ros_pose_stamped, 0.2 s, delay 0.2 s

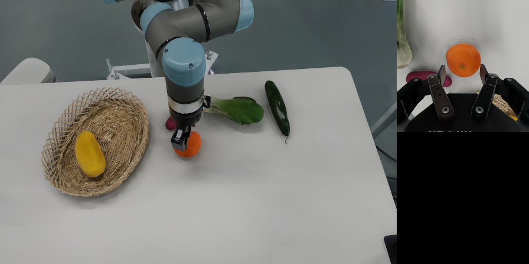R 435 274 75, 0 0 -100, 100 9 0, 64. Camera 789 446 869, -42 -17 -89, -40 92 2
pose: {position: {x: 0.4346, y: 0.2743, z: 0.0754}, orientation: {x: -0.674, y: -0.739, z: -0.001, w: 0.000}}
gripper: {position: 0.0636}

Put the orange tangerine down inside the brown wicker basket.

pose: {position: {x: 0.4361, y: 0.2734, z: 0.0284}, orientation: {x: -0.674, y: -0.739, z: -0.001, w: 0.001}}
gripper: {position: 0.0873}
